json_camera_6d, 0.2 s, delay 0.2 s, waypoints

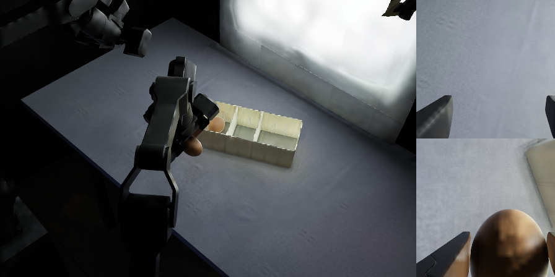R -50 9 1002, 7 39 92, 66 -71 26, 39. L -199 -223 1029, 30 15 94, 91 26 -33, 52. Camera 830, 0 -69 -72
{"right": {"position": [-0.050, 0.009, 1.002], "rotation": [-0.748, -0.589, 0.306, 0.660, -0.706, 0.255], "gripper": 0.039}, "left": {"position": [-0.199, -0.223, 1.029], "rotation": [0.297, -0.953, 0.055, 0.905, 0.263, -0.334], "gripper": 0.052}}

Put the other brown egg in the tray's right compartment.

{"right": {"position": [-0.049, 0.001, 0.993], "rotation": [-0.656, -0.690, 0.305, 0.753, -0.626, 0.202], "gripper": 0.034}, "left": {"position": [-0.199, -0.222, 1.030], "rotation": [0.298, -0.953, 0.052, 0.907, 0.266, -0.328], "gripper": 0.054}}
